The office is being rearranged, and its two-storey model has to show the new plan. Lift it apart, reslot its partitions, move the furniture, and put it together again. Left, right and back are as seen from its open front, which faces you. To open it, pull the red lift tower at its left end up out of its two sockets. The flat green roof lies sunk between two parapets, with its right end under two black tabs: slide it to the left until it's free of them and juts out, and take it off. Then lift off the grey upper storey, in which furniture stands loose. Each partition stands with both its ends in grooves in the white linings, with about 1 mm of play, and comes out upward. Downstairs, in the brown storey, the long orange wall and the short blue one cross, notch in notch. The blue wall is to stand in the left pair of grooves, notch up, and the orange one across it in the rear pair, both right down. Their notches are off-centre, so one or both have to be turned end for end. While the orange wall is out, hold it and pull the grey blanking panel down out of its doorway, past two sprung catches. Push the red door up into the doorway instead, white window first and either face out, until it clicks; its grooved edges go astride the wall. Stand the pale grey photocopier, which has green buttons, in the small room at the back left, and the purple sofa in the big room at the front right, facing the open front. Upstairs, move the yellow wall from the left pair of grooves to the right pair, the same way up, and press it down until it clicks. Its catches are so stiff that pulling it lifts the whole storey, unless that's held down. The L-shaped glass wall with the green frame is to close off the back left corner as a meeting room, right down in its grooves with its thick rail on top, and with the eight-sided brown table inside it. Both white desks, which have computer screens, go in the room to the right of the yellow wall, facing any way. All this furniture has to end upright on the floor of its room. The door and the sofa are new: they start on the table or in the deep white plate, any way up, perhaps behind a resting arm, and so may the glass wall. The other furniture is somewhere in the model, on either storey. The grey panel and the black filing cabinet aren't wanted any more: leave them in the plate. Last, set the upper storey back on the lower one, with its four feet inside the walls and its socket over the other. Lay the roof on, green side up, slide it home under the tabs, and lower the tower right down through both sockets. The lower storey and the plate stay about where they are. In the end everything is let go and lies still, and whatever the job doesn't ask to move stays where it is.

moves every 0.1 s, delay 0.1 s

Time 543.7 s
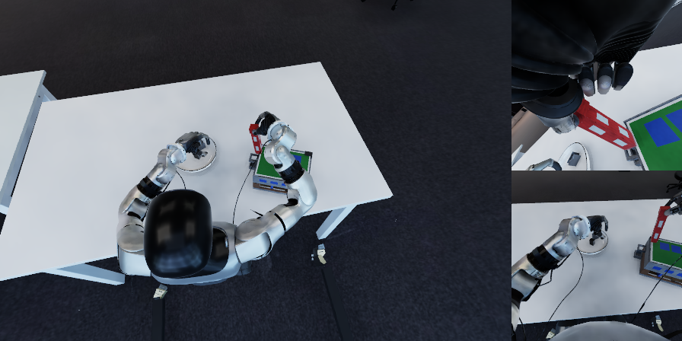C560 R495651374424565511477489403025e528653317 L452676375554584508512483598030e405665314

R499494499510498508490
R502497499508500504490
R501505499506499503490
R500502499506499502490e503507493
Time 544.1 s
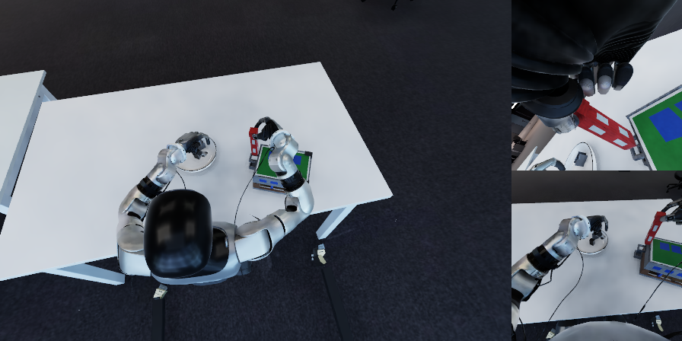C560 R495654374421559514478493403025e528661315 L452676375554584508512483598030e405665314

R500499499505499502490e503504494
R500499498504499502490
R500498499504499502490
R500499499504499502490
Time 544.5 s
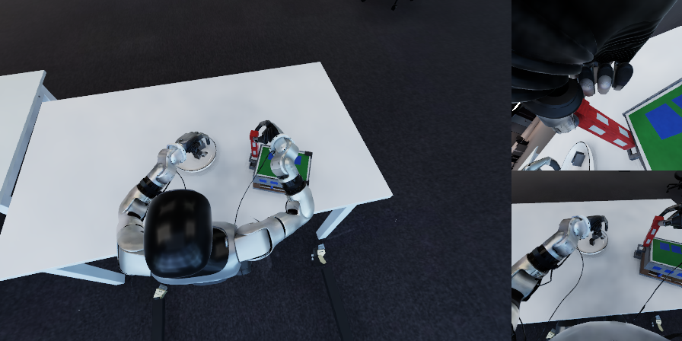C560 R496657374420558514479494402025e528664313 L452676375554584508512483598030e405665314

R500499499504499502490
R500497499504500502490
R500493500504500501490
R500491500504500501490
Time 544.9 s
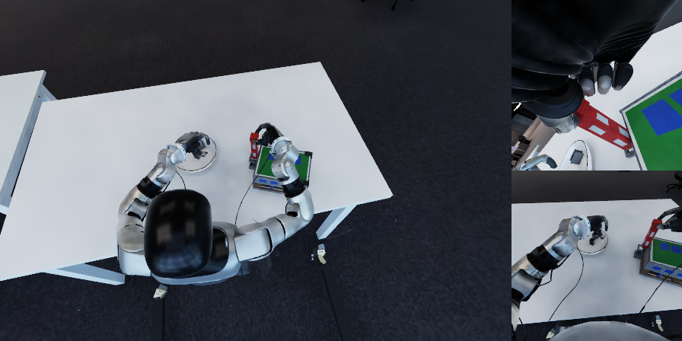C560 R496660374419557514479494402025e528665312 L452676375554584508512483598030e405665314

R500491499504500501490
R500491499504500501490
R500491500503500501490
R500494500
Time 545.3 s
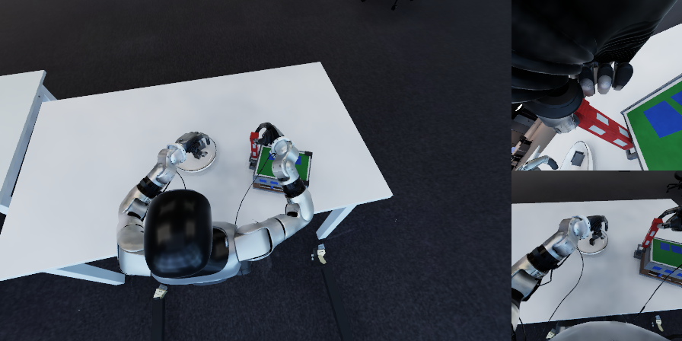C560 R496658374419557515479496402025e528666312 L452676375554584508512483598030e405665314

R500496500
R500498500
hold
hold
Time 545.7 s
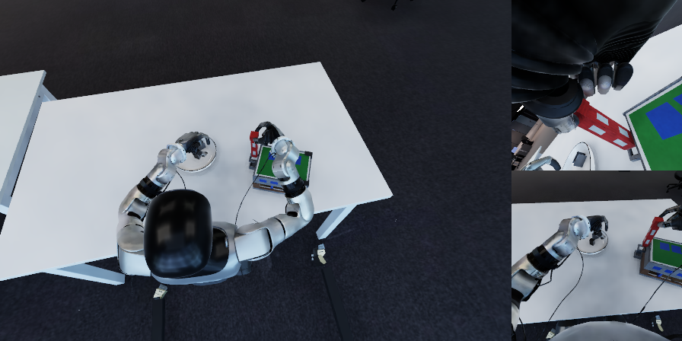C560 R496658374419556515480497402025e528665312 L452676375554584508512483598030e405665314

hold
R500502500500502500490
R499505501500503500490
R498508502500504501490
R499510501
R500511501
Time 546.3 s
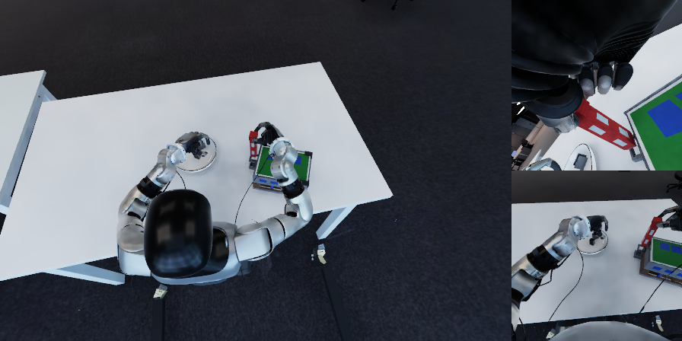C560 R495659374418555517477497403025e528667312 L452676375554584508512483598030e405665314

R501510500
R501509501
R501509501
R501509501
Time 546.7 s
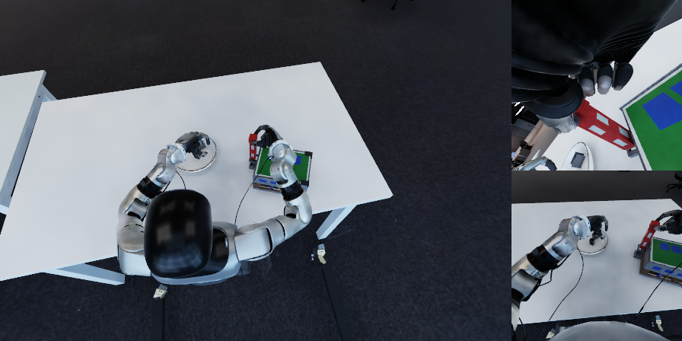C560 R495662374418555517477496403025e527668311 L452676375554584508512483598030e405665314

R502508501
R502508501
R501510500
R501511500
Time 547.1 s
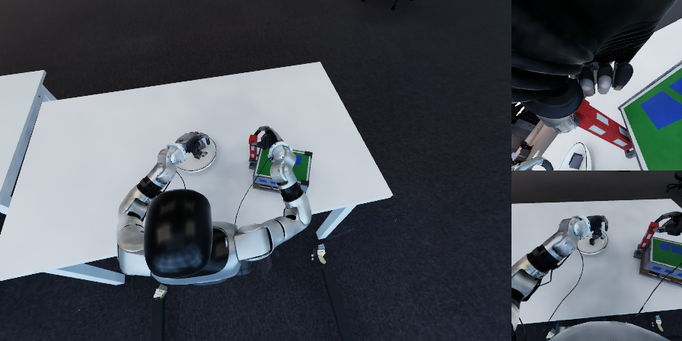C560 R495664374419555518476497403025e527670310 L452676375554584508512483598030e405665314

R501510500
R500510500
R500510500
R500510500
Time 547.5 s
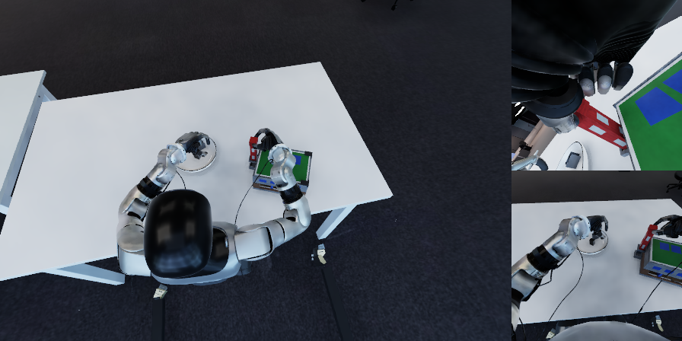C560 R495666374419555518476497403025e527671309 L452676375554584508512483598030e405665314

R500511500
R500510501
R500510501
R500510500
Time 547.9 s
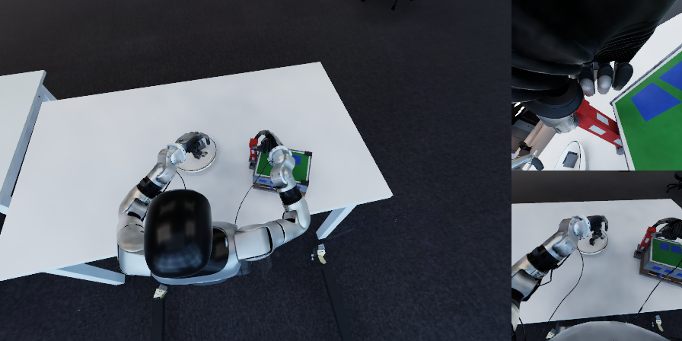C560 R495668374418555519476497403025e527673308 L452676375554584508512483598030e405665314

R500510500
R500511500
R500511500
R500511500
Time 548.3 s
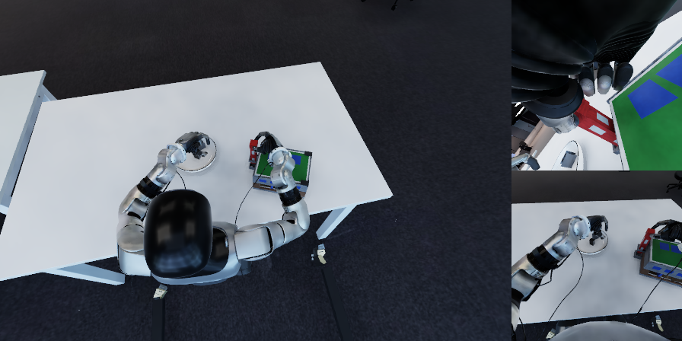C560 R495670374418555519476497403025e526674307 L452676375554584508512483598030e405665314

R500510500
R500511500
R500511499
R500511500
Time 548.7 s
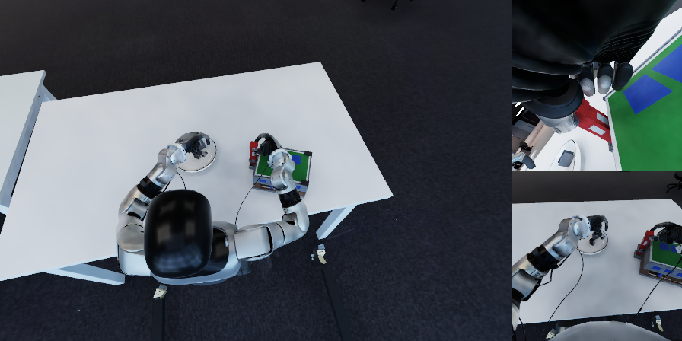C560 R495673374418555519476497403025e526675306 L452676375554584508512483598030e405665314

R500512500
R500511500
R500509500
R500507500
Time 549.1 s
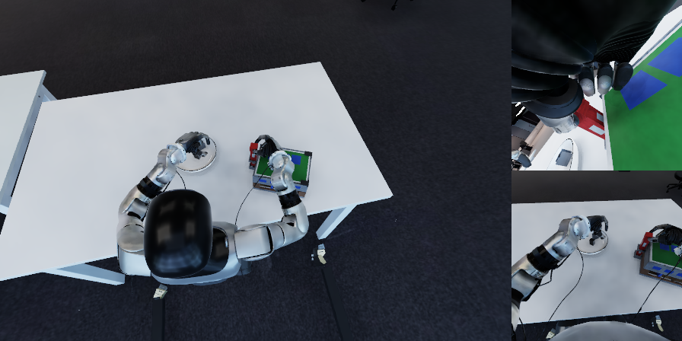C560 R495674374418555518477498403025e526676305 L452676375554584508512483598030e405665314

R500507500
R500507500
R500507500
R500507500
R500507500
R500507500
R500499500
R500492500
R500485499
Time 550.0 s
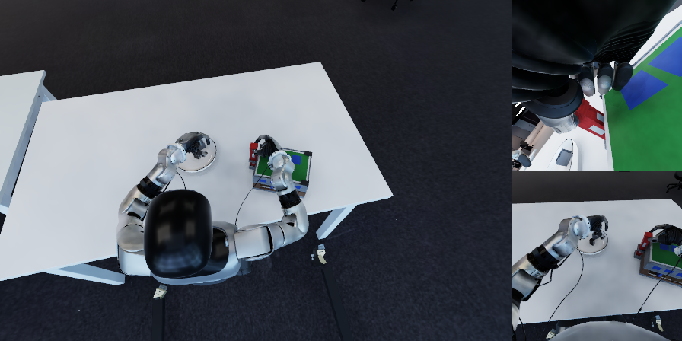C560 R495674374418555518476497403025e526675305 L452676375554584508512483598030e405665314

R499480499
R500480499
R501480500
R500480499
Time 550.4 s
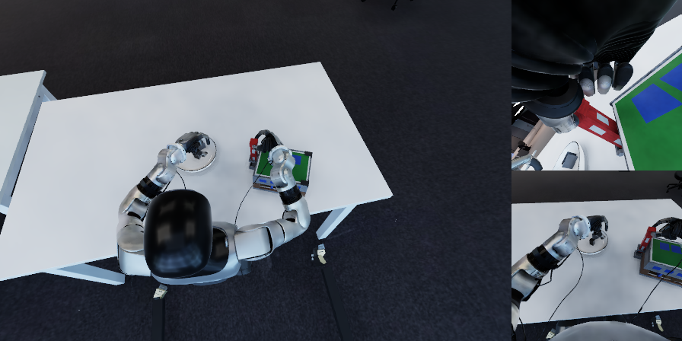C560 R495667374419556518476497403025e527672308 L452676375554584508512483598030e405665314

R500480499
R500488499
R500498499
R499503499
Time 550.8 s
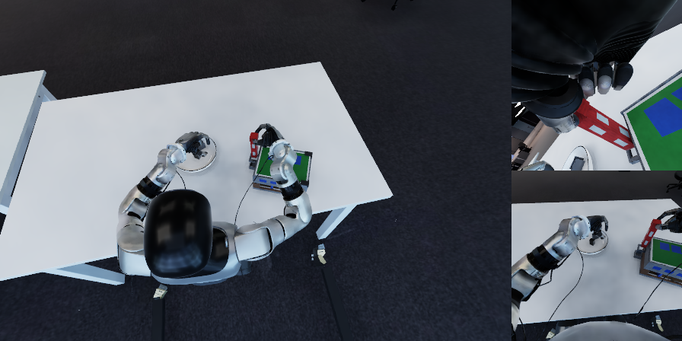C560 R495660374419555519476498403025e527668311 L452676375554584508512483598030e405665314

R500503500
R500503500
R499503500
R500502500
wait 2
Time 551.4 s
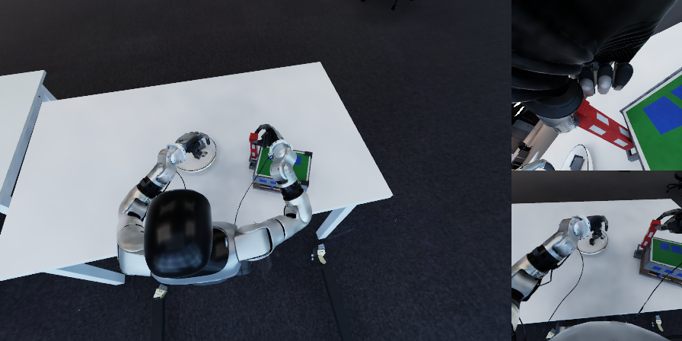C560 R495661374419556519476497403025e527668311 L452676375554584508512483598030e405665314

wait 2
R500499500
R499497500501501500490
R499497500
R499498500
R499498500
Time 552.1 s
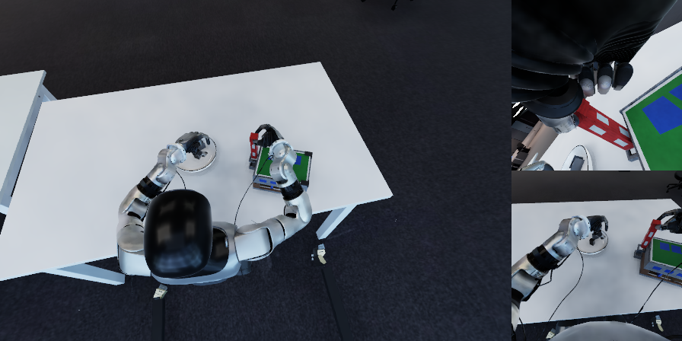C560 R496661374419556519475497403025e527668311 L452676375554584508512483598030e405665314

R499498500
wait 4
R500500500
R500501500
R500503500
R500505500
R500507500
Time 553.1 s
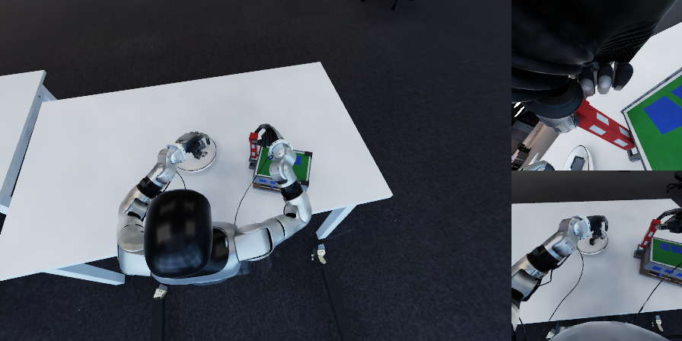C560 R495661374419555519475498403025e527668311 L452676375554584508512483598030e405665314

R501508500
R501509500
R502507500
R502506501
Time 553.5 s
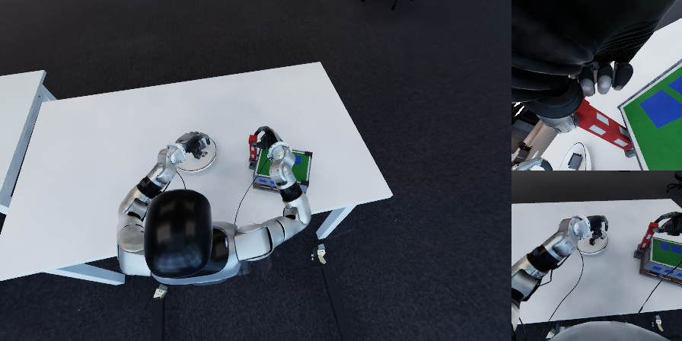C560 R495663374419555518476497403025e527670310 L452676375554584508512483598030e405665314

R502507501
R502507501
R502508500
R501509500
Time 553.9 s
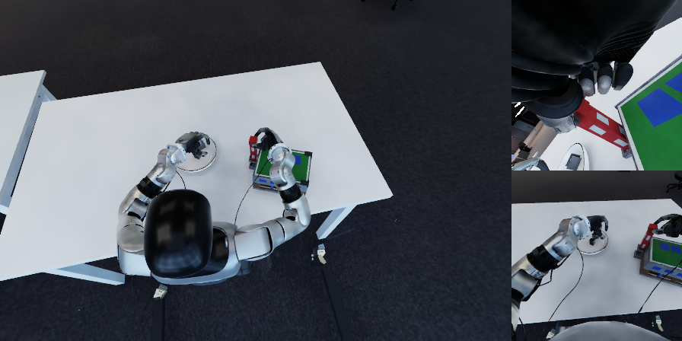C560 R495665374419555519476498403025e527671309 L452676375554584508512483598030e405665314

R501508500
R502508501
R502509500
R502508500
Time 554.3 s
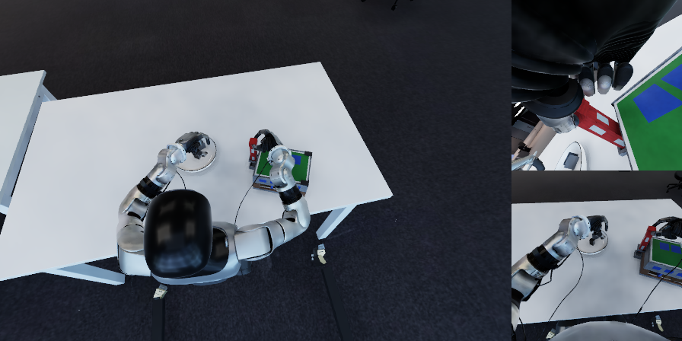C560 R495668374419555519476497403025e527672308 L452676375554584508512483598030e405665314

R501507500
R501508501
R502508501
R502509500
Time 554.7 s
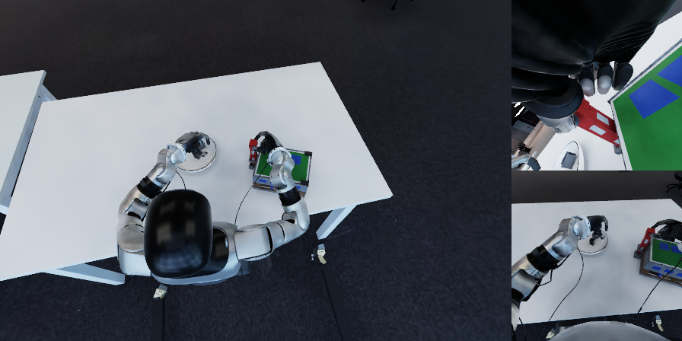C560 R495670374419555519475498403025e526674307 L452676375554584508512483598030e405665314

R501509500
R501508500
R501508501
R501510500
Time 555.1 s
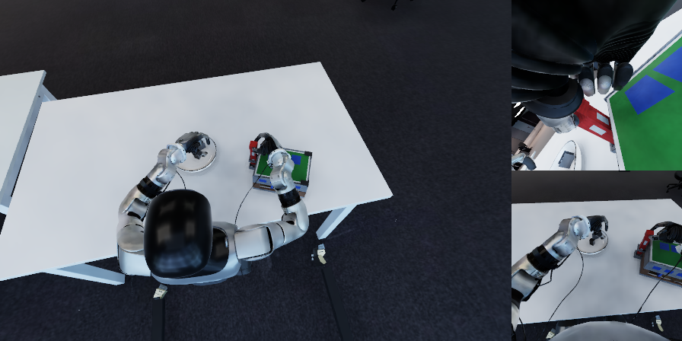C560 R495672374419555519475498403025e526675306 L452676375554584508512483598030e405665314

R501510500
R501510500
R501510500
R501509500
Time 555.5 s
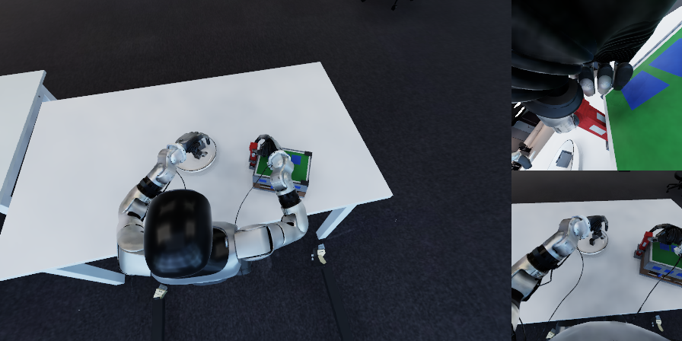C560 R495674374418555519475498403025e526676305 L452676375554584508512483598030e405665314

R501507500
R501507500
R500500500500500500490
hold
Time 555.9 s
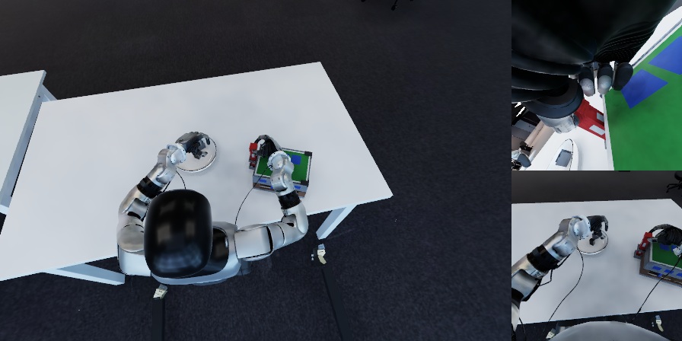C560 R495674374418555519476498403025e526676305 L452676375554584508512483598030e405665314

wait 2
R500493500
R500486500
R500480500
R500478499
R501477500
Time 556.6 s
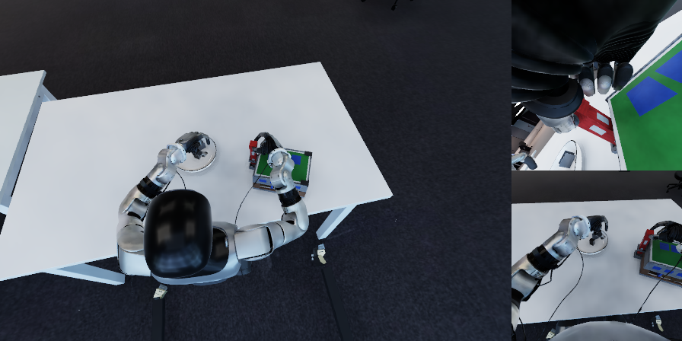C560 R495669374419555519476498403025e526673308 L452676375554584508512483598030e405665314

R501477500
R502477500
R501478499
R501487499
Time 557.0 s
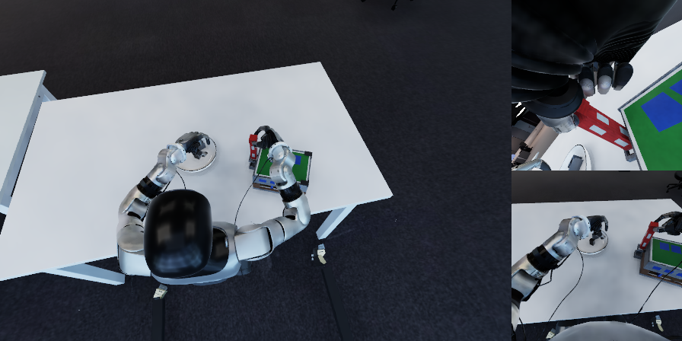C560 R495662374419555520476499403025e527670310 L452676375554584508512483598030e405665314

R500495499
R500500499
hold
hold
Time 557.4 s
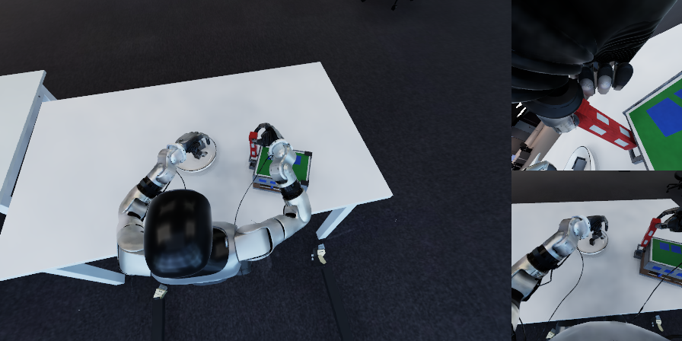C560 R495659374419555520475499403025e527668311 L452676375554584508512483598030e405665314

hold
hold
R500503500499501500490
R500504500498502501490
